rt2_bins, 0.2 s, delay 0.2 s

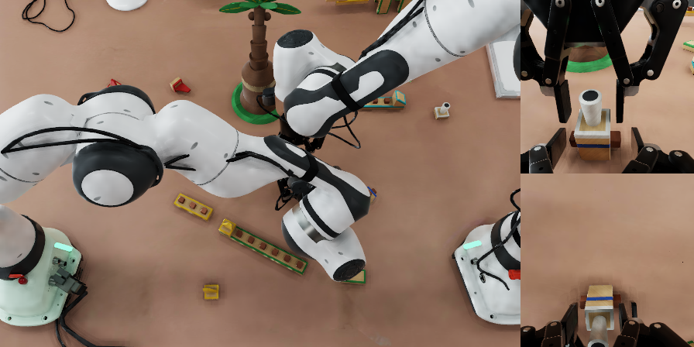R 232 -79 52, -26 -7 -96, 22 -97 0, 50. L 222 -86 21, 85 21 -49, 24 -97 0, 72. Camera -236 -6 1048, 40 2 -92, 0 -100 -2

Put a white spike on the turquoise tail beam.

0 128 128 128 128 128 128 112 128 128 128 128 128 128 48
